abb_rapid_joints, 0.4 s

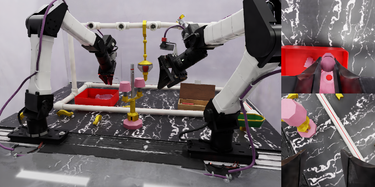R joints 25 56 40 -28 -34 -18, 202 -118 162, 32 74 -59, 87 -47 -13, 68. L joints -21 103 70 -17 -15 -16, 433 181 98, 68 2 -73, 3 -100 0, 22. Camera -589 -155 383, 94 15 -31, 16 -99 0
T_ROB_R: MoveAbsJ [24.9,56.2,40.1,-27.9,-33.7,-17.7], vmax, fine, tool0;
T_ROB_R: g_MoveTo 67.9;
T_ROB_L: MoveAbsJ [-20.6,103.1,70.4,-16.7,-15.2,-16.4], vmax, fine, tool0;
T_ROB_L: g_MoveTo 22.1;

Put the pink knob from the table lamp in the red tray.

T_ROB_R: MoveAbsJ [33.0,65.7,55.3,-40.3,-40.7,-42.7], vmax, fine, tool0;
T_ROB_R: g_MoveTo 68.3;
T_ROB_L: MoveAbsJ [-20.5,108.0,63.2,-5.7,-13.6,-15.6], vmax, fine, tool0;
T_ROB_L: g_MoveTo 7.7;
